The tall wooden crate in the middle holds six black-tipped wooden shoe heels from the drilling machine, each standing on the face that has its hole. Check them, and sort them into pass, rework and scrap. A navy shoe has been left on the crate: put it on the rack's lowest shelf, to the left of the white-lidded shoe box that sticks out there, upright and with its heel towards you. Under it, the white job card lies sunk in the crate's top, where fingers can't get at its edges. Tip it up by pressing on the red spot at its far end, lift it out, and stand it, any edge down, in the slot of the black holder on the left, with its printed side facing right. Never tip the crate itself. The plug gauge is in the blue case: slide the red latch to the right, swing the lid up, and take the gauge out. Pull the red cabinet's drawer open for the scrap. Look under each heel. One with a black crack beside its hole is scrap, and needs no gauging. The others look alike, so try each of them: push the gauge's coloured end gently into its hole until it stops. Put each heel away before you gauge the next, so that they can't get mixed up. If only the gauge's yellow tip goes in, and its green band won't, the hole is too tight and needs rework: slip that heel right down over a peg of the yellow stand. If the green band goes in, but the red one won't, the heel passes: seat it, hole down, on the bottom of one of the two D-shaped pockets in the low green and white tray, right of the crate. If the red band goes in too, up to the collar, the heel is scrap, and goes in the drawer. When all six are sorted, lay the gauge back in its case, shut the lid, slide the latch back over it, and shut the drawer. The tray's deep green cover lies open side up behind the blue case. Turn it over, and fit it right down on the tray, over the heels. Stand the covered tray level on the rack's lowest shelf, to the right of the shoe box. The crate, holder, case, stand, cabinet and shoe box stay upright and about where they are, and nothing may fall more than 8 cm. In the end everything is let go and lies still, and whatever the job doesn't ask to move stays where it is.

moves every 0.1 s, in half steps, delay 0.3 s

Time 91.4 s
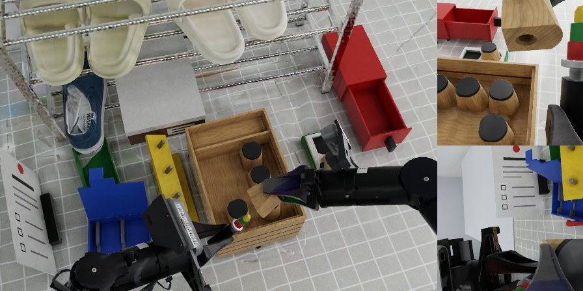C564 R518682319410541511542590510037 L502689303581542541542506410016

R498510510510508480490 L479538514490498516490
R498506510510506484490 L479534514493496515490
R498504508509504488490 L483528511494496511490
R500502508506504493490 L489520512494496511490
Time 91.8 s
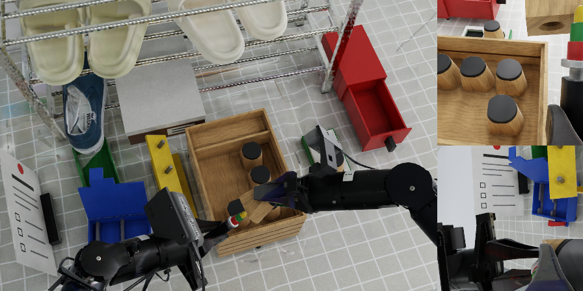C564 R516683318416553514554583515037 L500695306577550539541506409016

R504504511503504495490 L495514513496498511490
R503504513503504496490 L499512516496498511490
R503504513504504499490 L501512513494498511490
R504504511 L502512511494498509490
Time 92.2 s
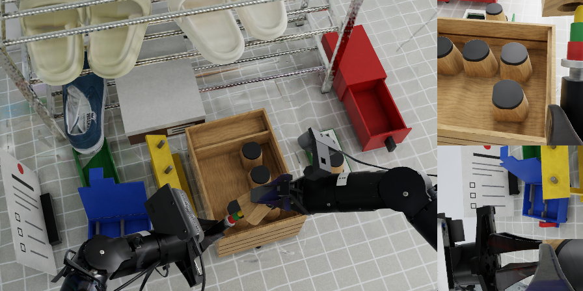C564 R515683317419557515559579517037 L498698308574556538542506409016

R504506509 L499510506496498507490
R503506507 L498508502497498505490
R504506503 L496506501
R502506502 L496504501
